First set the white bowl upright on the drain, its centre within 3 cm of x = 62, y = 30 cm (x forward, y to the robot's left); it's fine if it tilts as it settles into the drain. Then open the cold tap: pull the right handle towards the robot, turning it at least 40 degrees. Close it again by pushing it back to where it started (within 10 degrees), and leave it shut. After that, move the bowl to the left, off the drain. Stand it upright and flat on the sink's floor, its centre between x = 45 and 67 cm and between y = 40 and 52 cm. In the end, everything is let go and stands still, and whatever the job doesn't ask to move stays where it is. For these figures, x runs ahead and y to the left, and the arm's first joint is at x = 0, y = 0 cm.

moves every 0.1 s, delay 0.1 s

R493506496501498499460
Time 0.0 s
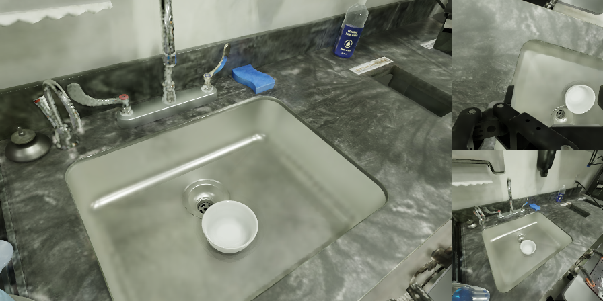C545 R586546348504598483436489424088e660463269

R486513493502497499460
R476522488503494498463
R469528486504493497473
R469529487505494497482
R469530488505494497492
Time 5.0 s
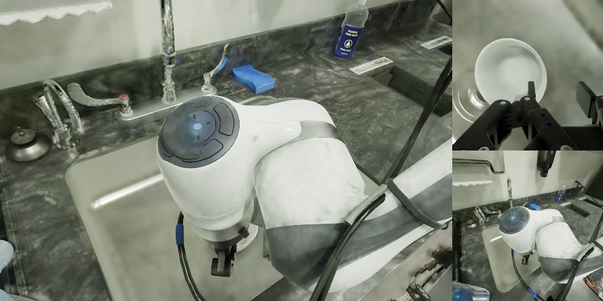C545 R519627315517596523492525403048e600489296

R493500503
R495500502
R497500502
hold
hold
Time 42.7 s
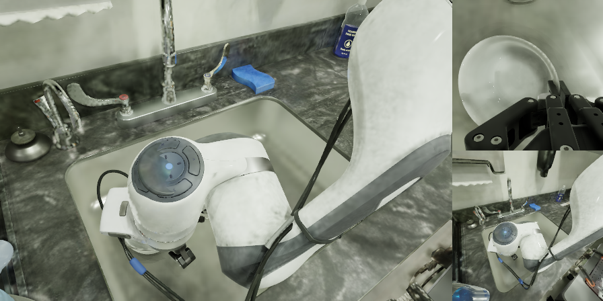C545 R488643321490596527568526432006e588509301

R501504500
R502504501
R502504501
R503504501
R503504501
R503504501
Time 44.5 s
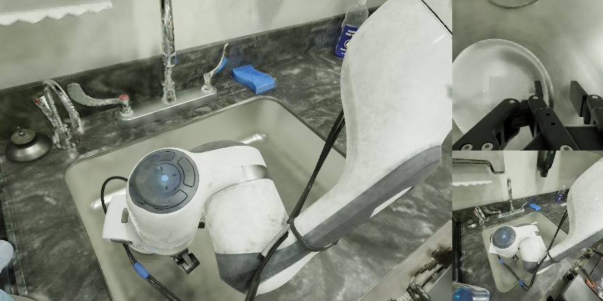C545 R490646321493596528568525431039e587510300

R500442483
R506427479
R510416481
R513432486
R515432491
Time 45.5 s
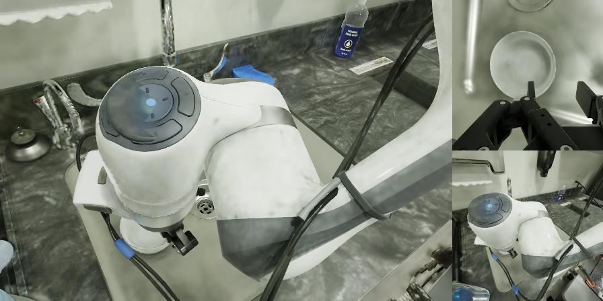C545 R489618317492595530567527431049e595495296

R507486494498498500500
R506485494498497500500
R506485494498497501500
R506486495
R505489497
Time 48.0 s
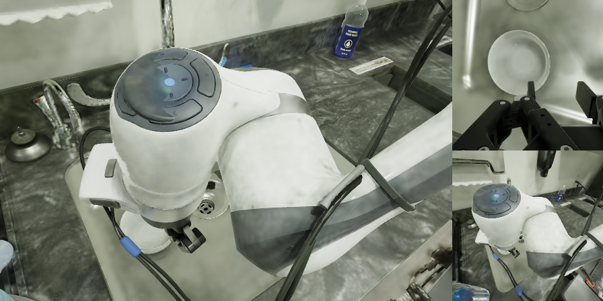C545 R491615315490596527568526432049e598491296

hold
hold
hold
hold
hold
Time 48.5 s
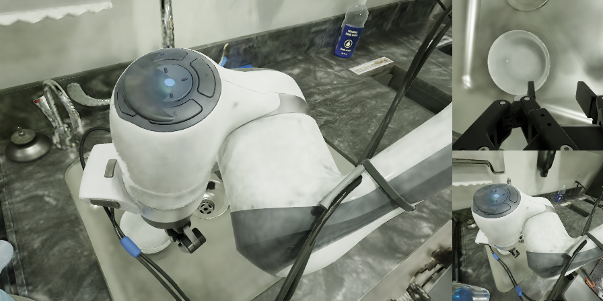C545 R491615315490596527568526432049e598491296

hold
hold
hold
hold
hold
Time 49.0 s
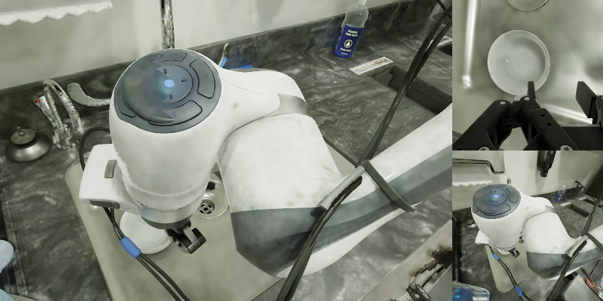C545 R491615315490596527568526432049e598491296

done
